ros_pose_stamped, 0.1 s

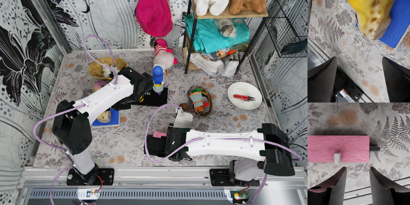R 127 -63 116, 63 -15 -76, -25 -97 -1, 34. L 258 221 163, 28 68 -68, 38 -73 -57, 66. Camera -117 6 852, 50 3 -86, 1 -100 -3
right_pose: {position: {x: 0.1269, y: -0.0628, z: 0.1162}, orientation: {x: 0.930, y: -0.119, z: 0.346, w: 0.036}}
right_gripper: {position: 0.0341}
left_pose: {position: {x: 0.2581, y: 0.2207, z: 0.1633}, orientation: {x: -0.906, y: -0.133, z: -0.205, w: 0.346}}
left_gripper: {position: 0.0660}

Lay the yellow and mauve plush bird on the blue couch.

finished: true
